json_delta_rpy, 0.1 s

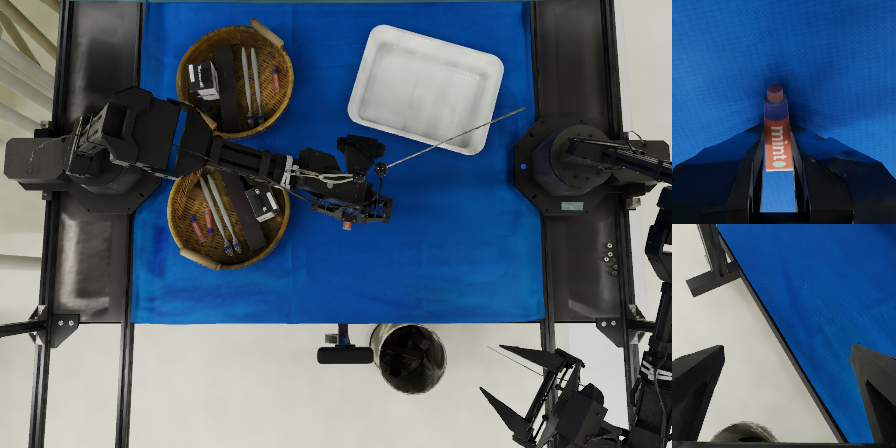R -378 -251 204, 41 73 -54, 87 -49 0, 69. L -94 -21 13, 0 -1 -100, -16 -99 1, 12. Camera -235 11 958, 12 -1 -99, 0 -100 1

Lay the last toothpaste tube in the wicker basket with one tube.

{"right": {"grip": 1.00}, "left": {"position": {"x": -0.1, "y": 1.5, "z": 13.5}, "rotation": {"roll": 0.4, "pitch": -0.1, "yaw": 0.1}, "grip": 0.00}}
